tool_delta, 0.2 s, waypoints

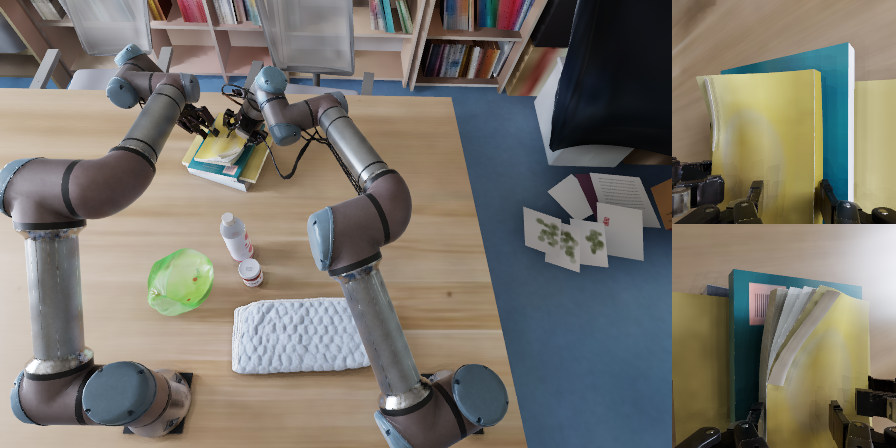R -293 925 848, -48 87 14, -83 -50 24, 56. L -385 931 870, 55 82 -15, -79 57 21, 47. Camera 1037, 2 86 50, 100 -2 0

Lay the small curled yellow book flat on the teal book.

R504502504499500500499 L499498504501500501499
